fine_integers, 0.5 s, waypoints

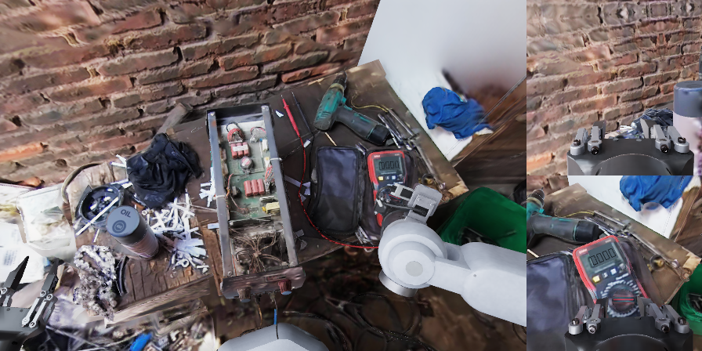R 350 -417 60, 49 -47 -73, -66 -75 5, 42. L 403 311 169, 92 -35 -16, -37 -92 -12, 51. Camera 171 -37 772, 41 -13 -90, -31 -95 0
35025,-41673,5954,25158,-9181,9587,4210,40328,31149,16930,22186,-5446,19270,5053

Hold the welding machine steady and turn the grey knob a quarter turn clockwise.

41353,-34988,16519,28214,-3204,9318,4190,32634,22883,18928,17593,-12716,20757,4527
